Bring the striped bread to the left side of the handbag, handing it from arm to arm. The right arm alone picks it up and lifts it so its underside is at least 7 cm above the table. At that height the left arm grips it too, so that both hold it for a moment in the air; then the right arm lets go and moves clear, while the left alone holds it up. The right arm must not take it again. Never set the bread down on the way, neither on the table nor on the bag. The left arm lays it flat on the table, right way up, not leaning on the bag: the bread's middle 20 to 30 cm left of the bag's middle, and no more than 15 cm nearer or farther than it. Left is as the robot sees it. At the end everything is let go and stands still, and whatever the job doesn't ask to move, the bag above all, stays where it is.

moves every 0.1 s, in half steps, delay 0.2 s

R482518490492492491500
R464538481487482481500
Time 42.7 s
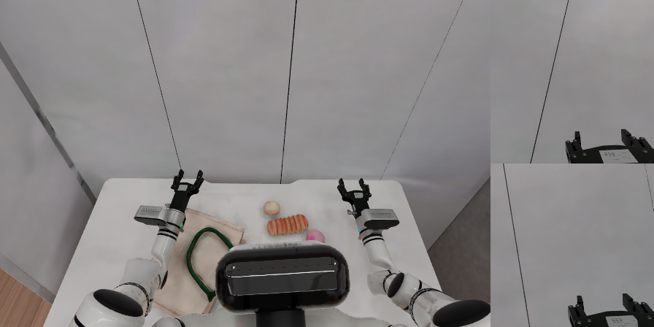C548 R581706416492495600599514508063e579663309 L450694419524483596593476473064e440663312

R453542475481474473500e544452542
R450542472481474467500
R449534474479472464500
R451528477480474463500
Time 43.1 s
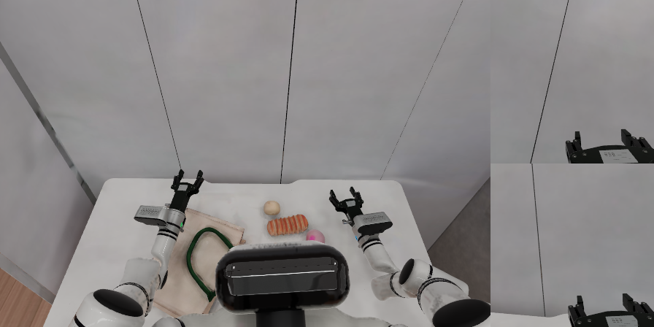C548 R574713412481506598598503518063e584658313 L450694419524483596593476473063e440663312

R452520479483474461500
R452518479483476461500
R454512480483478459500
R453506482483476459500
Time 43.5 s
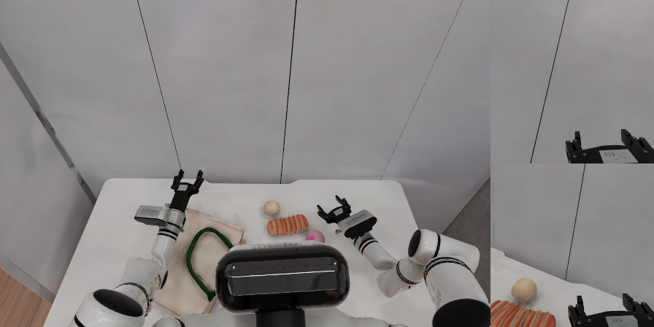C548 R561722405467530589589478541063e587644325 L450694419524483596593476473063e440663312

R457502483483476459500
R459498483485478460500
R458496485485478460500
R461494484485476460500
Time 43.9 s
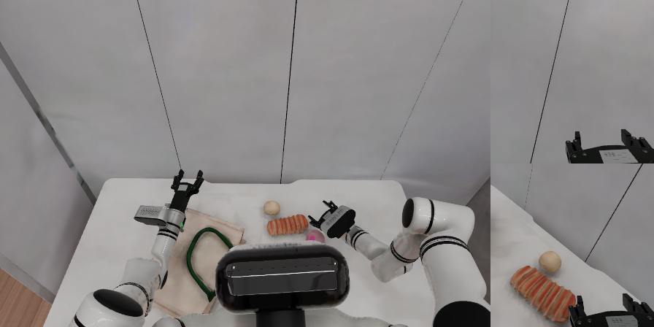C548 R553725400465551578571460558063e581629334 L450694419524483596593476473063e440663312

R462490486485474460500
R464490487485474460500
R466488488487472460500
R467490486485470460500
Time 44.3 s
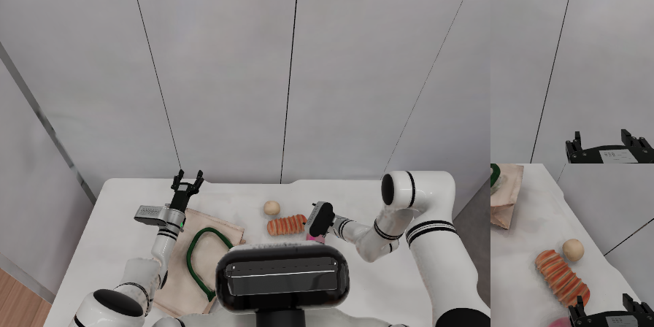C548 R546725396470569566546450573063e568615338 L450694419524483596593476473063e440663312

R474490488484470462500
R478490491484468464500
R488492492483468466500
R491494495482470469500
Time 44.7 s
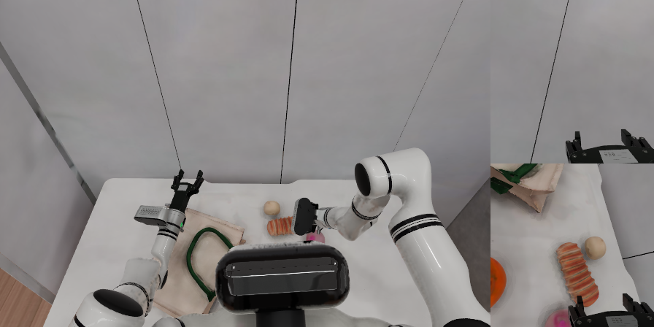C548 R541724393479583552515451586063e555604337 L450694419524483596593476473063e440663312

R502496501484476476500
R513498504488484484500
R518502501492494491500
R512502502
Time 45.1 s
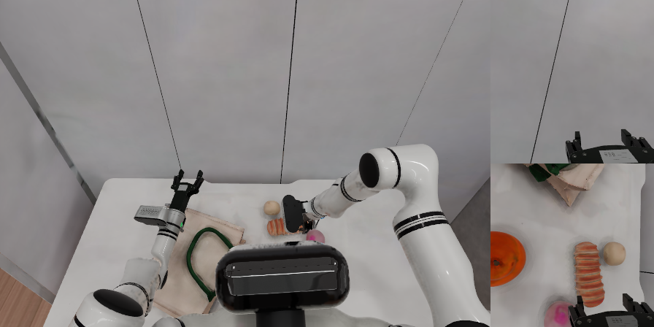C548 R538723391486592538488461591063e556600337 L450694419524483596593476473063e440663312

R506500502
hold
hold
hold
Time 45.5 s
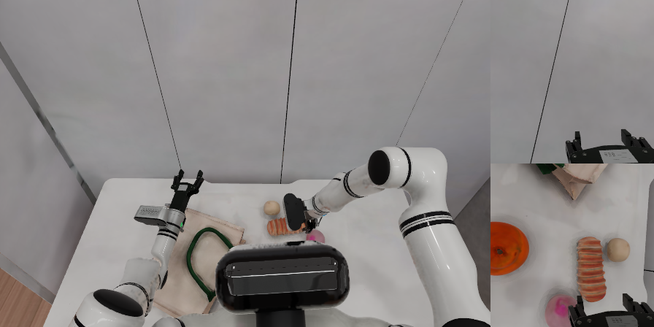C548 R540724391488593535486463592063e560601338 L450694419524483596593476473063e440663312

hold
R495524509
R492550519502500499500
R492576520
R490588520
R493574515
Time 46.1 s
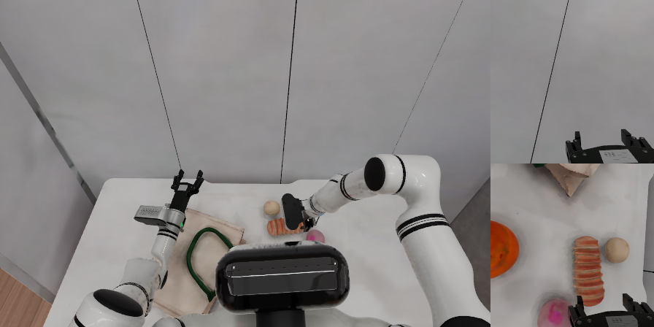C548 R539729395489592537486461591063e560608338 L450694419524483596593476473063e440663312

R499562504
R497542503
R498530499
R499516496498500499477
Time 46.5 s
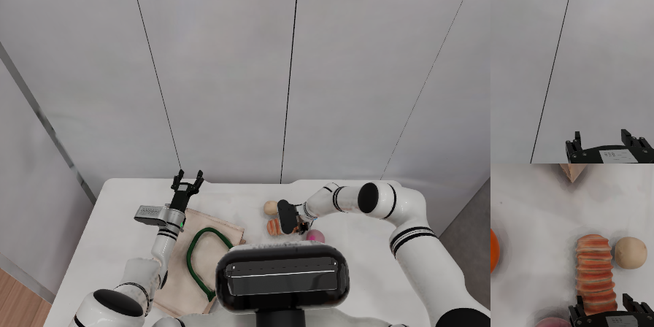C548 R537741400489592537485462591063e561624337 L450694419524483596593476473063e440663312

R497508495498500499477
R497504495498500499483
R498504493498500499485
R498504493499500502485
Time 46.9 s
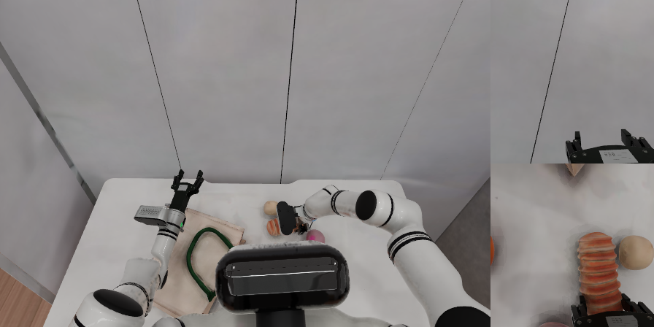C548 R537743400489592537485462591056e561629336 L450694419524483596593476473063e440663312

R497504495499500502485
R501502496
R501502496
hold
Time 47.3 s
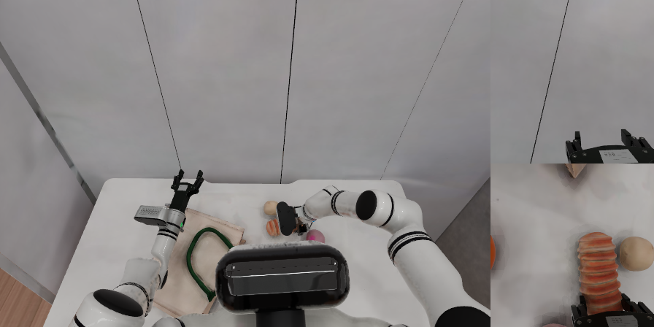C548 R537744400489592537485462591055e561629336 L450694419524483596593476473063e440663312

hold
R497482495 L528510492493512504500
R496462493 L553520483484524505500
R483438493499496502490 L561516477473528515500e344430498
